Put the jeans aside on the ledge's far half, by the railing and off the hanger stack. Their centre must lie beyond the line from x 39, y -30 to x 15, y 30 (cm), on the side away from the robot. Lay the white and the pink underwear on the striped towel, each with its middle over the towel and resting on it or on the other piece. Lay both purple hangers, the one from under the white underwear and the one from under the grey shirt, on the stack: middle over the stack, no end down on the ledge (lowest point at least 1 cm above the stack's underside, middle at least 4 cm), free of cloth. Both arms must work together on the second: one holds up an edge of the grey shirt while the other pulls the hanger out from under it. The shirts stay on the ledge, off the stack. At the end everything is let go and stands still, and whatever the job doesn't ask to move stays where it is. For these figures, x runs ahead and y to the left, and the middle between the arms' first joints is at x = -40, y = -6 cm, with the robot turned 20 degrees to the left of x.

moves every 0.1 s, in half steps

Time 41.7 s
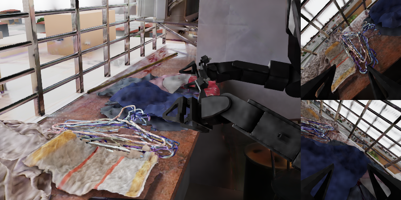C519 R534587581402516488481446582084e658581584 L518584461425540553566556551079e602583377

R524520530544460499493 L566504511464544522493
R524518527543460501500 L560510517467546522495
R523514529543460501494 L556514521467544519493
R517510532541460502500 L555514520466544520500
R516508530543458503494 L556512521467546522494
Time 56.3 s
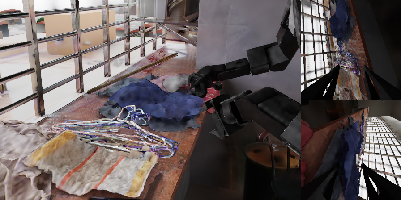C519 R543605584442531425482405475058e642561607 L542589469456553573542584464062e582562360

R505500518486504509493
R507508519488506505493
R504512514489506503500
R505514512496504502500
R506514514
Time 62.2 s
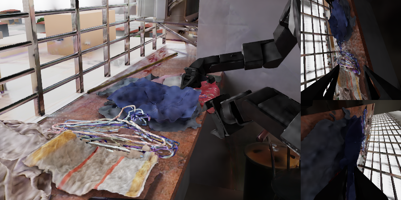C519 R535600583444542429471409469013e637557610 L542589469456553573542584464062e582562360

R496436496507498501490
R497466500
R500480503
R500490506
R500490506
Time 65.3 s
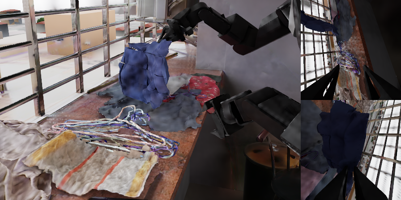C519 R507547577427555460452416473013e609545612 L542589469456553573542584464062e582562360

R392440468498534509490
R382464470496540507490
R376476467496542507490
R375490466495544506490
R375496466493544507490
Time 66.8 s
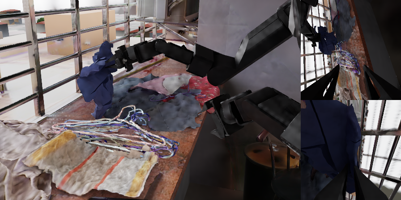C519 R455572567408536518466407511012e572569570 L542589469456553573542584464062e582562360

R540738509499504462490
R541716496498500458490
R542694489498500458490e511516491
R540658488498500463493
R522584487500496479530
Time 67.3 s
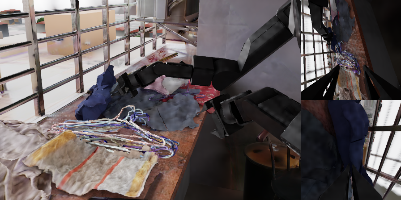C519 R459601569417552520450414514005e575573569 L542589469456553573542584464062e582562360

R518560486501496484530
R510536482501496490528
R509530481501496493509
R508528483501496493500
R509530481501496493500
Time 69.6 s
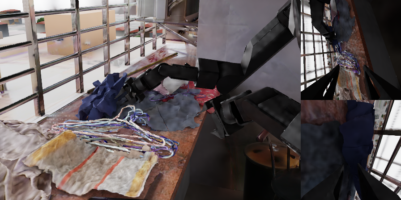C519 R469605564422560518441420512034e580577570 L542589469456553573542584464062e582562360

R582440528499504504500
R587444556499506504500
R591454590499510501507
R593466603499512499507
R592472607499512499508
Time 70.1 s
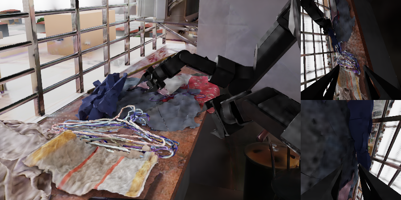C519 R491597578425563521440422517040e598582579 L542589469456553573542584464062e582562360

R592472604499510499505
R594474608500512497507
R592474607500512497505
R592474604498512496507e581474557
R595474604500512494505e584468559
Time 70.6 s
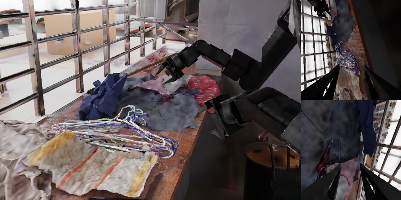C519 R512592601430567524437426524049e616579591 L542589469456553573542584464062e582562360

R598474612503512494507
R595476607500512494505
R594494605500510494506
R589506607500510497500
R581544602501510493500
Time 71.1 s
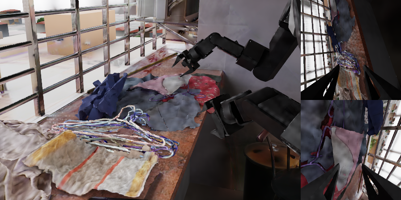C519 R533590625433568528437427527057e635570601 L542589469456553573542584464062e582562360

R567572593500508492500e567456528
R548572567500506492500e541470518
R539568546501506490500
R518536524
R513520512
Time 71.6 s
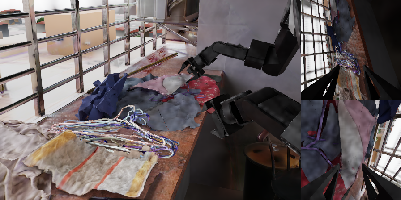C519 R540601636435570530437428529057e644565604 L542589469456553573542584464062e582562360

R507510507
R506508505
R506506505
R504504504
R503504503
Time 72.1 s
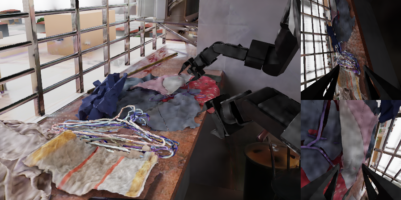C519 R541602636436570530436429530057e644565604 L542589469456553573542584464062e582562360

hold
hold
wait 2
R496514502
R492528503
R489538503
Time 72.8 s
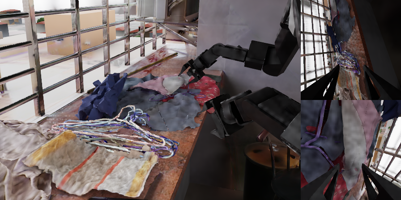C519 R541605638436570531436429529057e643565604 L542589469456553573542584464062e582562360

R486538501
R477522501
R471502506
R466496507
R466498505
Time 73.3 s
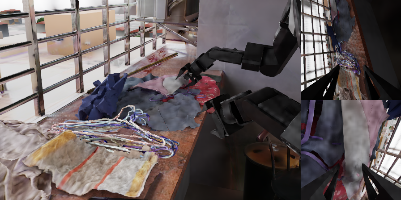C519 R537609640437571531435429529057e639566604 L542589469456553573542584464062e582562360

R475504501497498503477
R484510497496500502477
R490506496499500501460
R487494496500500503467
R489492498500500503478
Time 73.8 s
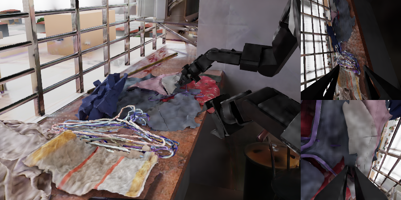C519 R536611640437571530435430529013e638566604 L542589469456553573542584464062e582562360

R488494495497500503487
R488492495497500503487
R488492495499500504487
R487474496
R490456496
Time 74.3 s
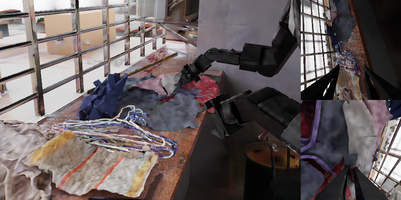C519 R536611639438572530434431530013e637565604 L542589469456553573542584464062e582562360

R491416498
R490378502
R486348512506498508490
R488342513508498510490
R489376509506500511490
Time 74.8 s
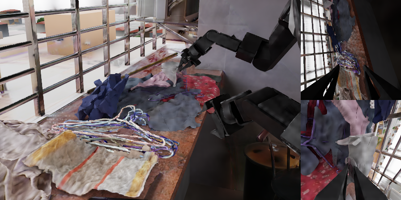C519 R535588639439574529433432531013e635560608 L542589469456553573542584464062e582562360

R492408506505500510490
R496450502e502478513
R496464504503500505490e506480511
R503478511506500503490
R500484503
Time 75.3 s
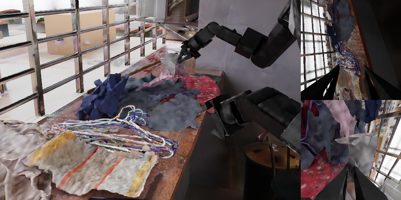C519 R535581639437572530435430531013e635558609 L542589469456553573542584464062e582562360

R500486503
R501488501
R501490501
R500492500
R500496500
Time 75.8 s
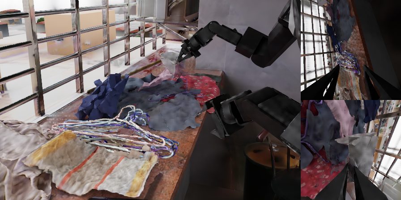C519 R535580640436571530436430530013e635557610 L542589469456553573542584464062e582562360

hold
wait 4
R495488485500494500490
R491478468500488500490
R481452440502478504490
R473434419503472505490
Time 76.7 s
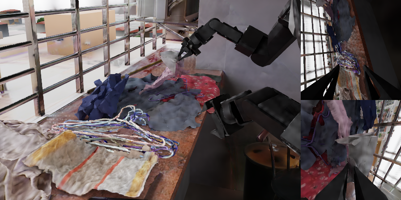C519 R533575631434571523433430524013e634556611 L542589469456553573542584464062e582562360

R467424406505468507490
R463422397503466508490e476464518
R460432392502466507490e470460519
R469444403507470501490
R463450397503470505490
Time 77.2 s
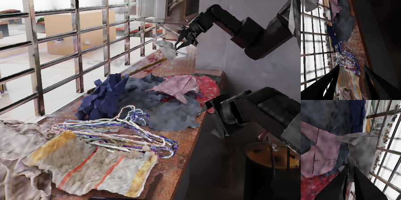C519 R526558607427568505432427505013e627549613 L542589469456553573542584464062e582562360

R451454384500466508490e444480503
R451470375499466504490e439472505
R453472391502470504490
R448478384497470506490
R445486376499470504490
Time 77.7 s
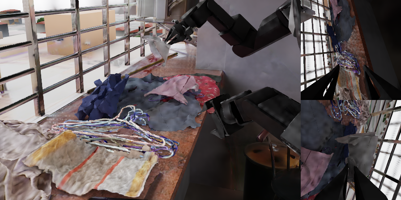C519 R514551579425564484437423488013e611546612 L542589469456553573542584464062e582562360

R447490377499470504490e423474487
R447486382500472506490e426462490
R453494391503472503490
R446494384499472504490
R445498378497474503490
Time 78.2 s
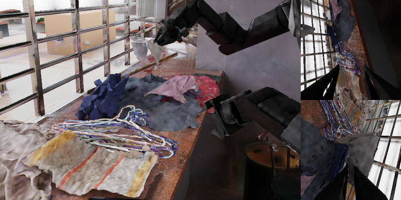C519 R503548549428560464446420474013e592542607 L542589469456553573542584464062e582562360

R447496388497476503490e417478461
R451498387497476503490e420476458
R454504392501478501490
R458508382499478501490
R461510379497480503490
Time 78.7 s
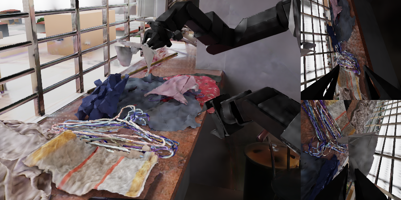C519 R493547520435555447456417466013e574540595 L542589469456553573542584464062e582562360

R467514381497482503490
R471518383497482503490
R476520379497482503490
R476522379497484503490
R481524378496484502490
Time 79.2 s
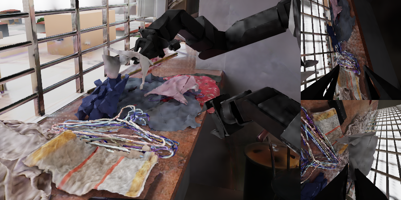C519 R488549490443549435467413463013e560541579 L542589469456553573542584464062e582562360

R481526381497484500490
R481530381499484501490
R479530379499484501490
R481528383499486501490
R478526389500488503490
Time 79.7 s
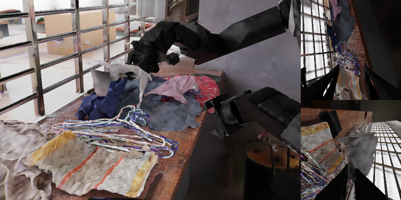C519 R486554460452544424476410463013e550542560 L542589469456553573542584464062e582562360

R481524419500490503490
R484520443501494501490
R485514478
R486510498
R490504499
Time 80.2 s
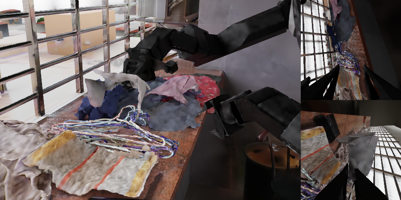C519 R484556450456543421478410463013e547541551 L542589469456553573542584464062e582562360

R493502499
R493504499
R493502499
R496502496
hold
hold
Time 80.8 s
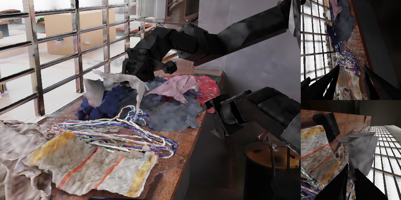C519 R484556450455543422478410462013e547541550 L542589469456553573542584464062e582562360

hold
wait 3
R499516501
R497532506501500499490
R496570510501502496490
R495600514503504494490
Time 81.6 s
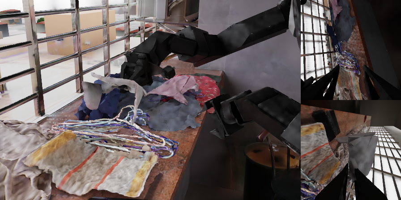C519 R482561449454543422481410462013e547542550 L542589469456553573542584464062e582562360

R498634520504504490490
R493640526505504491490
R477626538505506491490e511528497
R463614545507508490490
R453598549508508491490
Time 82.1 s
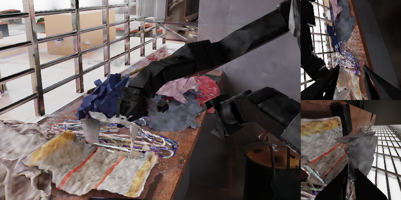C519 R477587455455547424477412458012e549549548 L542589469456553573542584464062e582562360

R451586545507508493490
R472572526505506491490
R485562516507504490490
R499540507504502493520
R503524503501502496520
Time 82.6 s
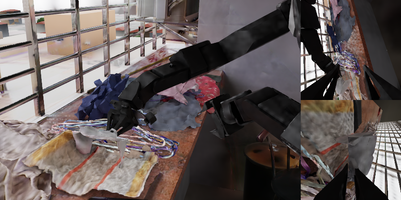C519 R471599461455553428472415455021e548549543 L542589469456553573542584464062e582562360

R508512497499500499517
R508512497
R508514497
R508514497
R507510498
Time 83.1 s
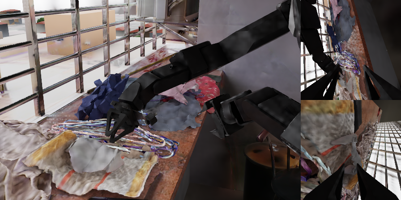C519 R471599460455553428472415455030e549550543 L542589469456553573542584464062e582562360

R504506498
hold
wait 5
R509490514
R518480527
R531458552
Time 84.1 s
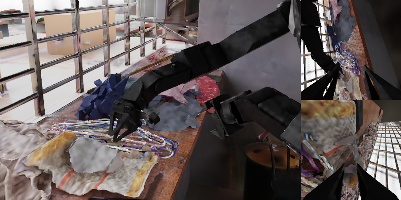C519 R474599463455554429471416454030e551550548 L542589469456553573542584464062e582562360

R539444570
R546430584496508504500
R551422586495518509500
R562420590492524512500
R574432591492528509500
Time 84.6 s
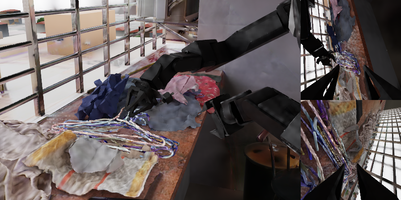C519 R485588488441554439465416459030e562553574 L542589469456553573542584464062e582562360

R577438594490530508500
R573432595491530510500
R572436599492530512500
R572444602495530512500
R575458605495532509500
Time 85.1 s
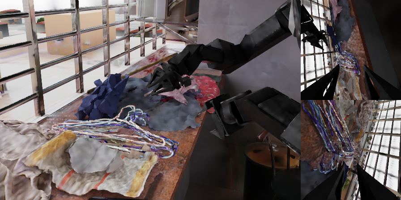C519 R501578514422548459460412473030e586559593 L542589469456553573542584464062e582562360

R577464606495532509500
R578476608496532510507
R578482608496534510507
R581494608496532507508
R581500605496530507505
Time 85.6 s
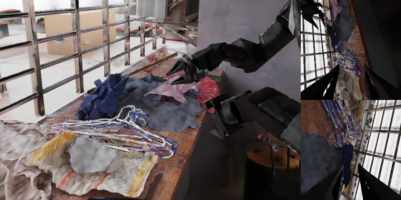C519 R520576541410541484460409489038e614560606 L542589469456553573542584464062e582562360

R580506612500534506507
R578510610500534506505
R578510608500532508507
R580512612500532506505e617454516
R580514612500532503508e605446511
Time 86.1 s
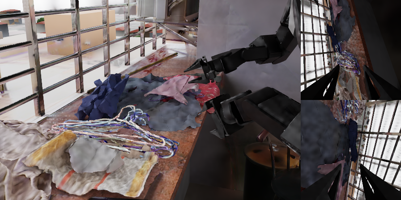C519 R539581568408537510463407503047e643551612 L542589469456553573542584464062e582562360

R577510612502534507506
R574514612503534505507
R574522615501534501505
R563538624503530500506
R555552624504526501500
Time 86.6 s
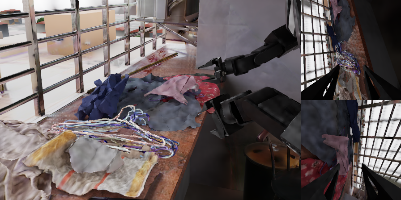C519 R556586594411531534472405513057e658538614 L542589469456553573542584464062e582562360

R535572617504520498500
R520586607504512496500
R505564585503510500500
R503554562501508499500
R498522533
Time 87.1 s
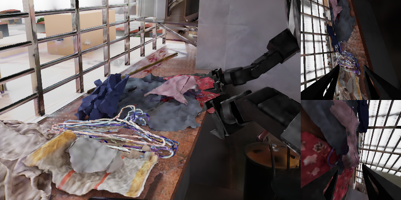C519 R560602611414532539471405513057e661541612 L542589469456553573542584464062e582562360

R497504521
R492492512
R492490509
R491490510
R493492507
R496496504
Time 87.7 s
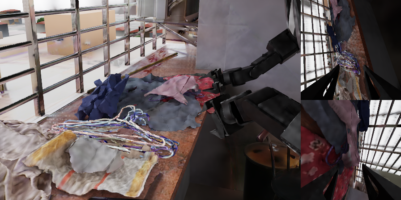C519 R560602612414532540471405513057e660541612 L542589469456553573542584464062e582562360

hold
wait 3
R494506513
R487514523501502501500
R473512533503504503500
R462510528504502504500
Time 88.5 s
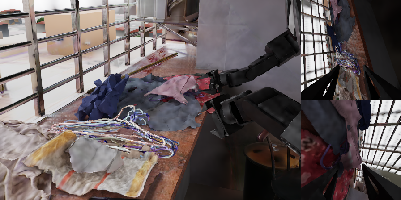C519 R556604616414530542473405514057e659545611 L542589469456553573542584464062e582562360

R467498522508500512482
R481494512511500518482
R499502504511500515474
R504500501508500515486
R507500501505500507467
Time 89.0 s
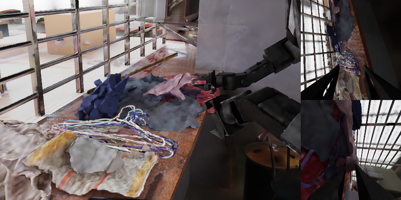C519 R552601618411514543488401507018e658552608 L542589469456553573542584464062e582562360

R508506500503500500476
R510508498503500497488
R510508498503500497494
R508508497501498499494
R508508497501498499494
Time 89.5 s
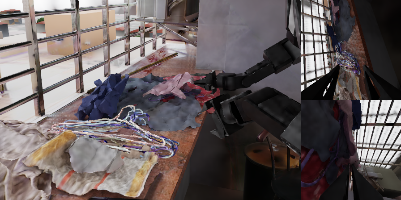C519 R552601618411514543488401506006e658553608 L542589469456553573542584464062e582562360

R506506500
hold
hold
hold
R497486495498498496494
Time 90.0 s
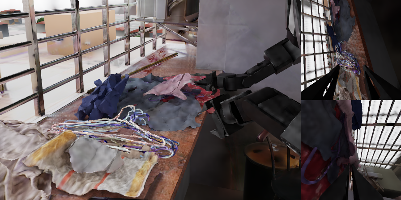C519 R553602618411515543486401506006e658551608 L542589469456553573542584464062e582562360

R493470493498496493494
R485434484494492492494
R476410479494490489494
R470392470495486490500
R464386468494486495500
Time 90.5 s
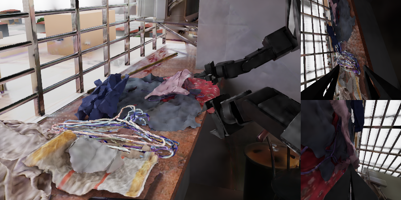C519 R551592616413530538472405511000e658538614 L542589469456553573542584464062e582562360

R464384468495486493500
R467390468494486492500
R473404473497488497500
R478422480499490499500
R488456484499494499500
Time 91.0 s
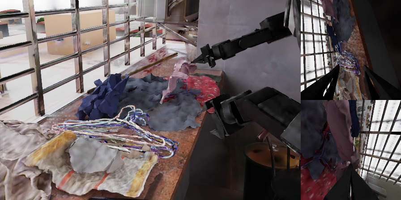C519 R547575612414540531462408513000e656524617 L542589469456553573542584464062e582562360

R490466491
R494480492
R495484493
R495486493
R495486493
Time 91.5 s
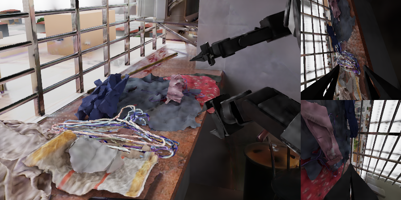C519 R546573612413539530463408513000e656523617 L542589469456553573542584464062e582562360

R497488495
R498494496
hold
hold
hold
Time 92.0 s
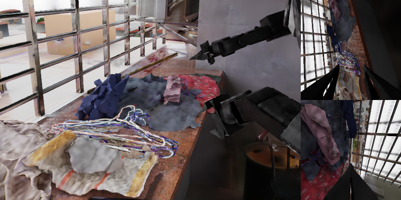C519 R545571611412538530464407512000e656522617 L542589469456553573542584464062e582562360

hold
R496504502495498493514
R493508502494496486508
R484510509487494475520
R478522513481490464512
R467516524481490461526
